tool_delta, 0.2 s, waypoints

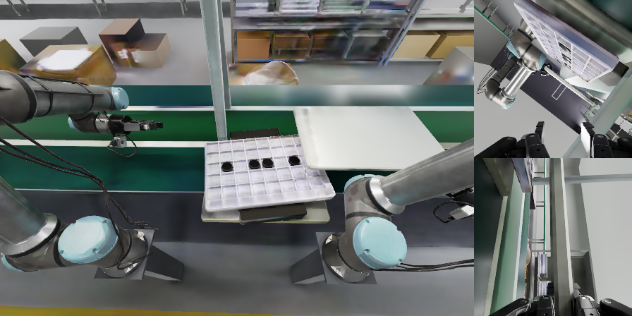R 673 555 374, -39 -3 92, 2 -100 -2, 20. L -309 497 524, 100 0 -7, 5 60 80, 47. Camera 744, -1 80 60, 100 1 0

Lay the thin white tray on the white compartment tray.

R510501508500502500480 L503503523500500500501
